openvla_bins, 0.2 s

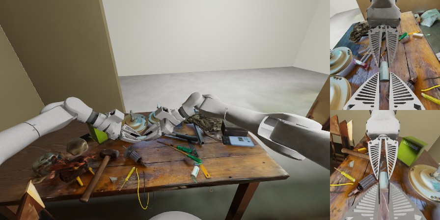R -103 147 730, -76 55 34, -14 -65 74, 24. L -148 153 724, 69 48 54, 13 65 -74, 25. Base. Camera 595, -4 -87 -49

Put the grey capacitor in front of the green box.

128 128 128 128 128 128 93 128 128 128 128 128 128 0 128 128 128
